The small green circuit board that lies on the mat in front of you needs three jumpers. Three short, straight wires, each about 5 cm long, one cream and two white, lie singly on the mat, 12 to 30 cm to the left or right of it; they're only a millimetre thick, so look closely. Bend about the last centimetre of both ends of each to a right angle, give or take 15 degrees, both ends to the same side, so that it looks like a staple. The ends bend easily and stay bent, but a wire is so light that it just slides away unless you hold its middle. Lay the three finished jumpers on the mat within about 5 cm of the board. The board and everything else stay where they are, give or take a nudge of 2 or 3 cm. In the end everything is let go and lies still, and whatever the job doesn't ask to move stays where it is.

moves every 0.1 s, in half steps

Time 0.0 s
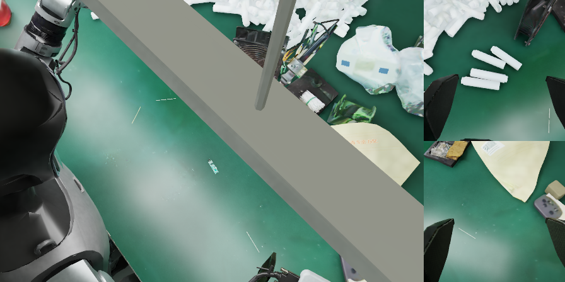C567 R536637252534561571588506452082e487632211 L474646384576561523531497405081e417630341

R489528509496486499460
R481554518489474498460
R483550518489476498464
R484550521488472497483
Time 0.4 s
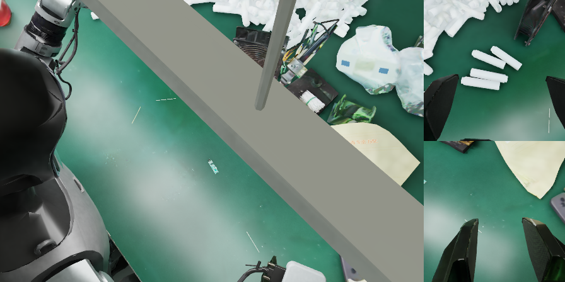C567 R533644255524564573593506464036e484634210 L474646384576561523531497405081e417630341

R481560521486466496494
R477570523483460496500e491492489
R477568523482458495500e501488491
R476562525483458496500
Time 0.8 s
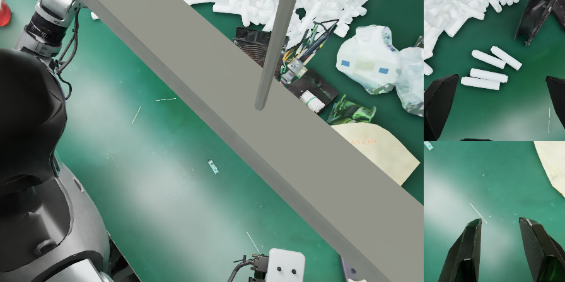C567 R529656259509572569599502486032e483633209 L474646384576561523531497405081e417630341

R475560527485458497500
R483556522483458496500
R485548519483460496500
R489532512489472498500
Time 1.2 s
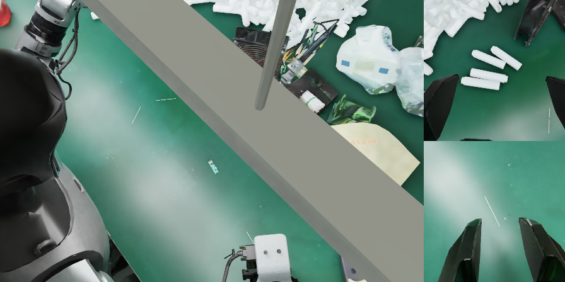C567 R526665264494577563600501509032e487632211 L474646384576561523531497405081e417630341

R492526509491474496500
R493522510491474496500e526482505
R496522509489474495500e527480506
R494512508494484498500
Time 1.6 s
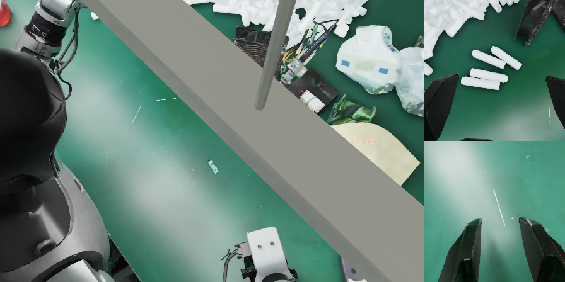C567 R525670265486582556597501524032e490630212 L474646384576561523531497405081e417630341

R493508510497484501500
R496506509496482499500
R499508509495478497500
R500510507492480497500
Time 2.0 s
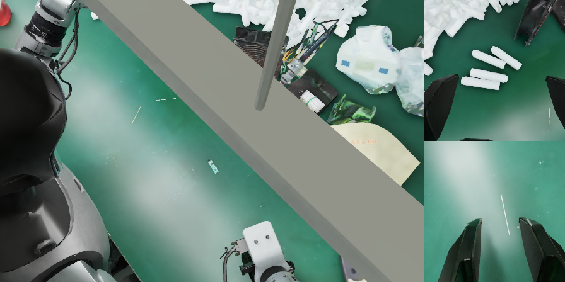C567 R524672267479583552594502534032e493630214 L474646384576561523531497405081e417630341

R501508506489472495500e531482516
R501508506486464496500e537476520
R498506503489474498500
R495502504497488501500
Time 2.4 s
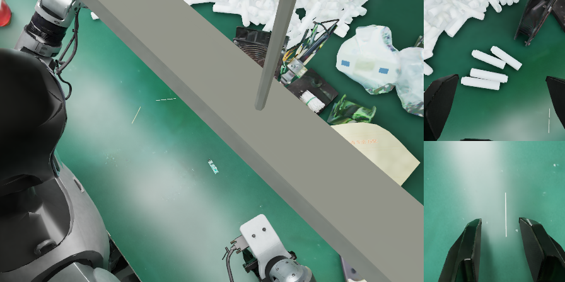C567 R524673268474587542587503548032e498627217 L474646384576561523531497405081e417630341

hold
R504494505
R504494505
R504494505
R504494505
R504494505
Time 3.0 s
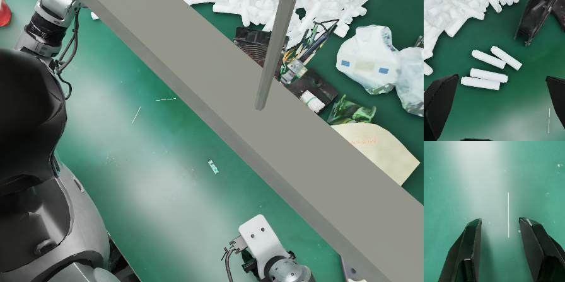C567 R523674268473587541587504549032e498627217 L474646384576561523531497405081e417630341

R503494502
R502496501
hold
hold
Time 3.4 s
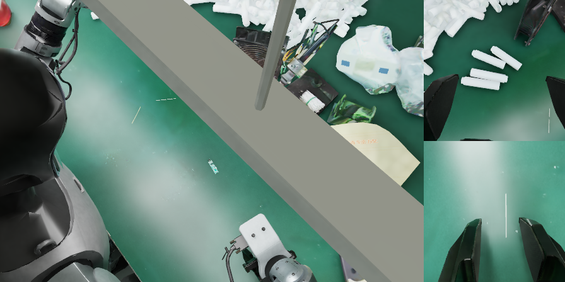C567 R524673269474587542587503549032e498627217 L474646384576561523531497405081e417630341

hold
hold
R501508506499500502483
R501514510499502502483
R501520510499502502491
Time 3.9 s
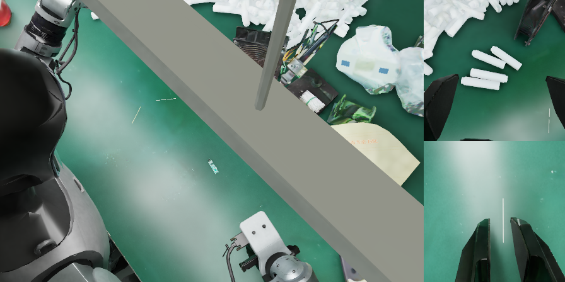C567 R524673270473586543587503549017e498627218 L474646384576561523531497405081e417630341

R500520507
R503518507
R502514504e507492504
R503514499e506492502
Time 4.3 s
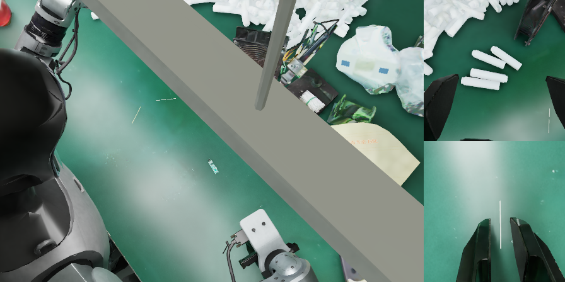C567 R524676271474587542587503549016e499628219 L474646384576561523531497405081e417630341

R497516501
R496516502
R497510501
R500506500
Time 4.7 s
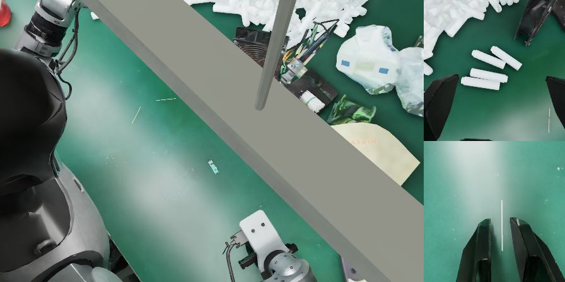C567 R524677271473587542587503549016e499628219 L474646384576561523531497405081e417630341

R500504500
R498506499
R498506499
R498504499
R498504499
R498504499
R498504499498500499484
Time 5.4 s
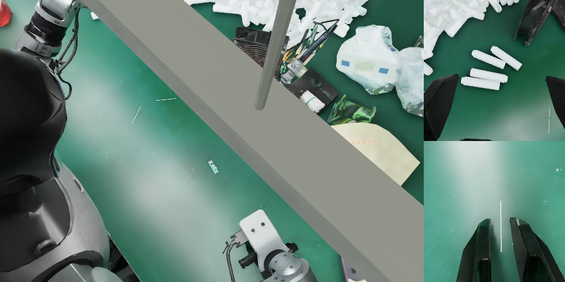C567 R524677272474586543587502549010e499628219 L474646384576561523531497405081e417630341

R498504499500500500484
R495504497
R495504497
R495504497
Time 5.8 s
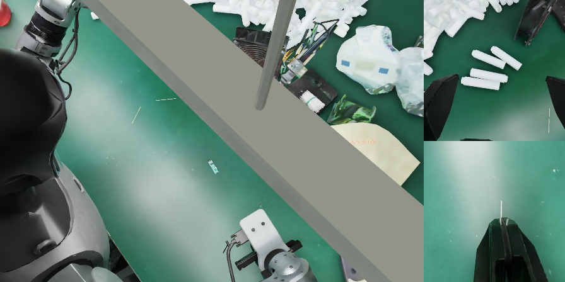C567 R524677272474586543587502549000e499628219 L474646384576561523531497405081e417631341

R497504498
R497492498 L507506471501504496474
R498482496 L514510442502506489474
R498474499 L518508423503508485486
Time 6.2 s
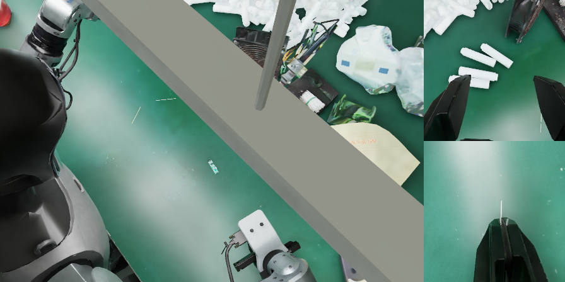C567 R523677271473587541587504549000e499628219 L476648378578559520528495404057e416635338

R505474503 L513496448503506488500
R497464519502508508500 L513496448505506489500
R488454533499514516500 L515504438503508488500
R483444544497516522500 L519510421503510485500
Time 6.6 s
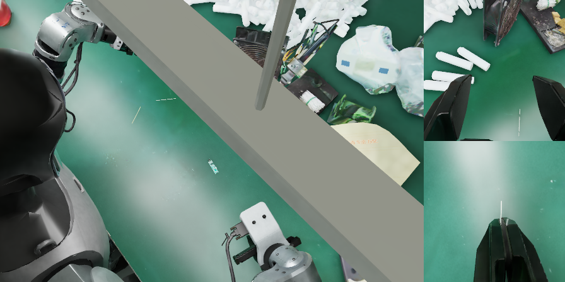C567 R522672274469586541589510545000e501626220 L479649367583553517524495403056e415642332

R487462530499512516500e522478514 L513502451505506489500
R483472532499512519500e521482519 L514502450505506489500
R478474541499514523500 L517508439503508488500
R475472553498516525500 L519510424503510485500
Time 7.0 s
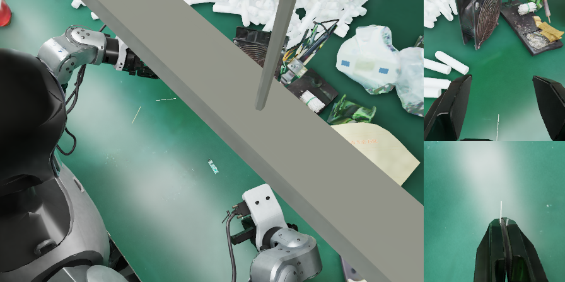C567 R520668279463583542590520538000e504624224 L481650358587547516521494402056e415647326

R472476549497518527500 L520508422504512486500
R472478549497518527500 L524510420506512484500
R476478544496518524500 L523510426504512486500
R478480543495518526500e515494539 L524508425506512484500e475514447
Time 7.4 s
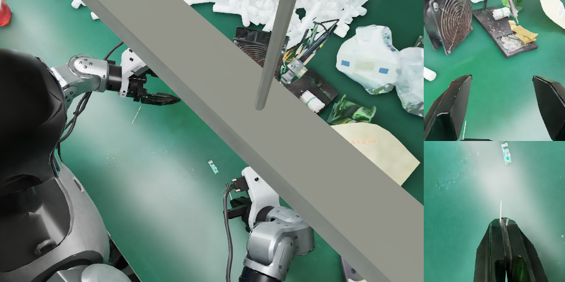C567 R514665288454577544589537527000e506626232 L485653343592538510513494401056e413653314

R480482544494520527500e514494540 L525508423507512483500e471508447
R481486540497518527500 L525506426502514482500
R481488540497518527500 L528502422502516479500
R482486541496520528500 L527506420503514481500
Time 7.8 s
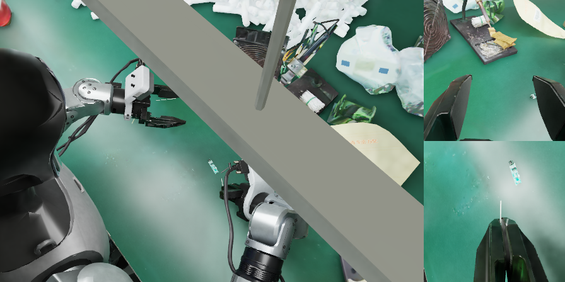C567 R510665294446570546583553516000e508627239 L489654331596529504506495400056e409654305

R489482538497518522500 L523510433503510485500
R491484535498520525500 L527506431504512483500
R491484535499520526500 L526508428502514482500
R493484532500516522500 L520508437501512484500
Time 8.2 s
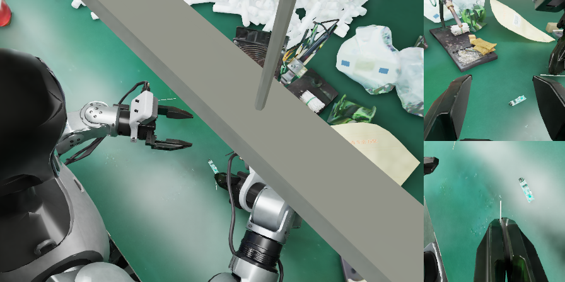C567 R507665299441564550575565506000e507629244 L493656322598521500501497400056e406653299

R497484527499514519500 L519504446503512485500
R496486524499514519500 L519504450502510487500
R497486522499514519500 L517506453501510488500
R499486519502512516500 L515504459499508490500
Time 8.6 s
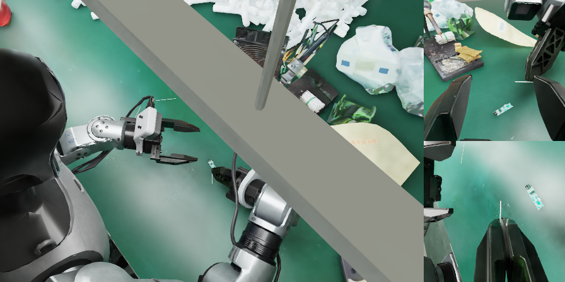C567 R505665301438557553567575497000e506630247 L496657314599514495495499400056e406653296

R502486516502506508500 L510502471498506492500
R500486514504506508500e507488504 L511500473497506493500
R501486513503506509500e508488503 L509500475498506492500
R498486513502506511500 L511500476498506492500
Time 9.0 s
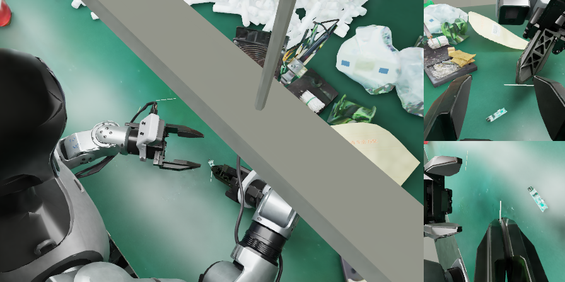C567 R504665302437554556561579493000e507629248 L498658312599510492492500400056e407653296

R500486514502506511500 L511500476498506492500
R499488512502506511500 L511500476498508492500
R501486513502508511500 L511500476498508492500
R501484513503506507500 L507498478499506494500
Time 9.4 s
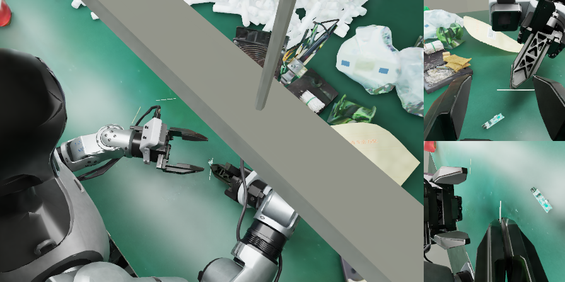C567 R504666303435550558554583489000e506629249 L500658310599506490489501401056e408654296

R502486511 L505496482
R502486508 L503496485
R502488508 L502496487
R502486508506498499500 L502496487
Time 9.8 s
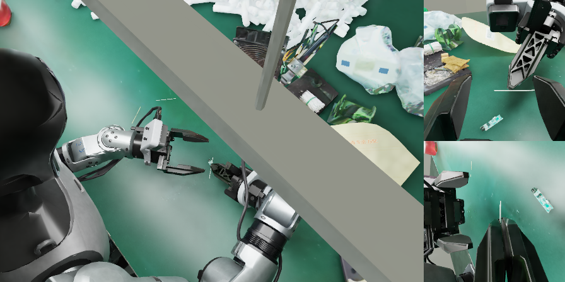C567 R504666303436549558553584487000e506629249 L500658309599505489489502401056e408654296

R502488508506498499500 L502496487
R502490508 L499498490
R502494504 L499498494
L499498497
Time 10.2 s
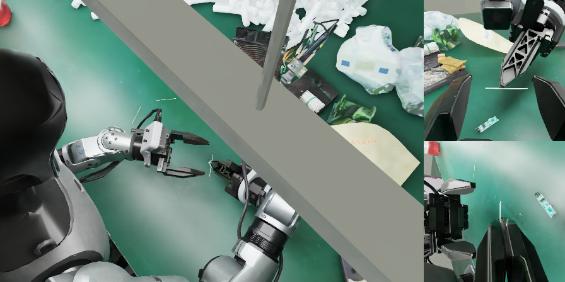C567 R504664304435548559553584490000e507629249 L500658308599505488488501401056e408654295

hold
hold
hold
L506510494500500500480
L509518489500500500480
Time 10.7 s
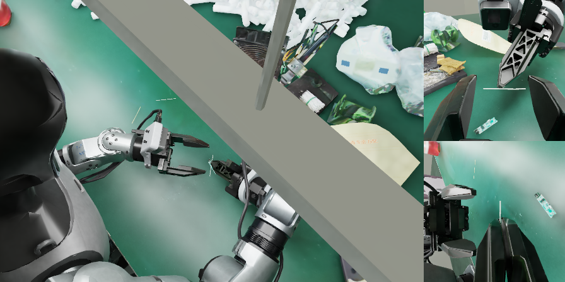C567 R504664304435548559553584490000e507629249 L501658307599504488488501401043e409654295

L511524491500500500489
L511520495
L511518498
L507512500
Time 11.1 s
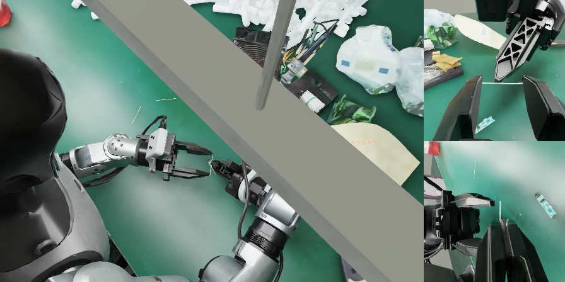C567 R504664304435548559553584490000e507629249 L503661306599504488488501401037e410654295

L507512500
L507512500
L510516499
L508514498
